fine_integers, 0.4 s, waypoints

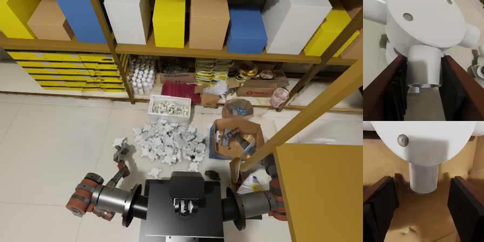R 588 -363 44, 34 -7 -94, 92 -15 35, 41. L 460 521 79, 72 29 -63, 62 -66 41, 23. Camera -89 23 1607, 47 0 -88, 3 -100 2
58787,-36300,4352,21694,18412,3235,4144,45989,52075,7897,24673,12505,13217,2283

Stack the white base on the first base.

58987,-36001,3652,21716,18369,3325,4170,45781,52242,7748,24653,12411,13239,0
